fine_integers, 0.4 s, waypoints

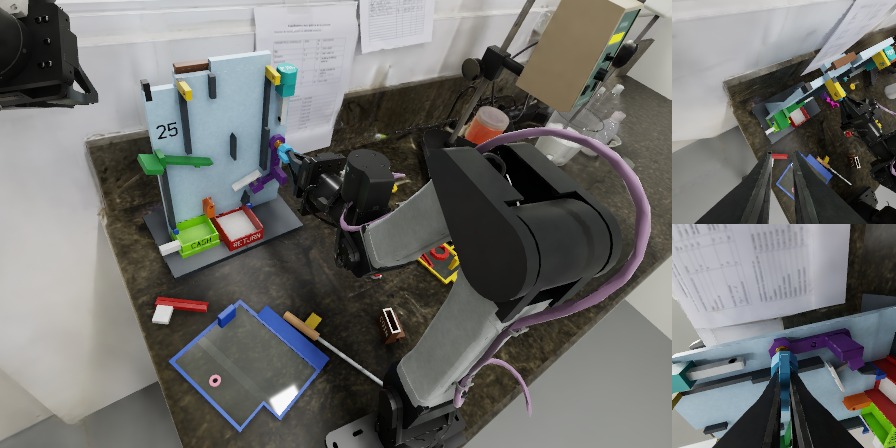R 425 -218 174, 97 20 -13, -16 14 -98, 6. L 384 57 341, 46 -43 -78, -32 -90 30, 17. Camera -34 6 597, 54 -41 -74, -41 -89 20
42495,-21840,17388,-12791,12462,-8800,645,38404,5676,34089,26195,-3251,7600,1680

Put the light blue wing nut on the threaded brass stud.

43038,-21685,16908,-11858,11500,-9219,0,38403,5677,34091,26197,-3280,7614,1616
